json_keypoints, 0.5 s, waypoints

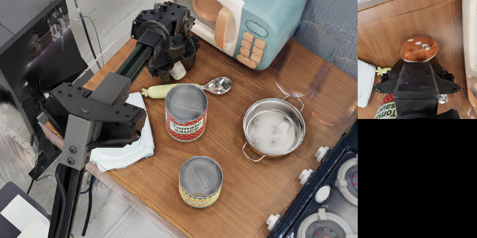R 402 145 12, 1 1 -100, 97 -23 1, 39. Camera 39 -178 852, 32 28 -91, 65 -76 0
{"arm": {"points": [400.5, 144.7, 132.4, 373.0, 152.1, 12.2, 430.3, 138.7, 12.7]}}

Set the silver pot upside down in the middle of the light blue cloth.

{"arm": {"points": [378.8, 78.9, 228.4, 352.7, 121.3, 115.1, 404.5, 91.3, 108.0]}}
